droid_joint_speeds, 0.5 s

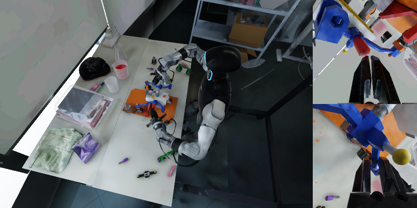R joints -61 -68 51 -17 -15 8 66, 326 -116 99, 40 28 -87, 62 62 48, 10. L joints -33 71 -53 -4 76 -4 35, 299 82 106, 47 -88 -8, 61 39 -69, 0. Camera 200 532 902, 9 -53 -85, -99 -16 0

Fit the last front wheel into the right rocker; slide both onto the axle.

[-0.05, 0.10, 0.04, -0.02, -0.04, 0.11, 0.04, 1.00, 0.00, 0.00, 0.00, 0.00, 0.00, 0.00, 0.00, 1.00]
